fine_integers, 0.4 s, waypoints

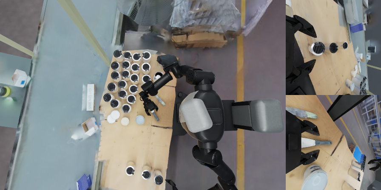R 266 -16 102, -38 58 -72, 85 53 -2, 64. L 217 598 160, 64 -31 -71, -44 -90 0, 92. Camera 370 -29 1425, 0 -12 -99, -100 2 0
26639,-1579,10237,-11880,-21208,-4518,6425,21740,59761,16014,26786,-6190,11133,9183

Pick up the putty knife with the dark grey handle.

25792,-220,8770,-11896,-21228,-4566,4042,21763,59759,16035,26783,-6192,11141,9236
